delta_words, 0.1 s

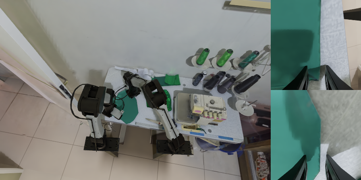R 0 1031 506, 1 100 -1, 85 -1 53, 31. L -169 1031 361, -1 100 -2, -44 -2 -90, 29. Camera 1047, 1 88 48, 100 -1 0

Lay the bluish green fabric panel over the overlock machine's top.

R right 1 down 1 near 2 tipaway 0 close 5 L left 1 down 2 tipaway 0 close 3
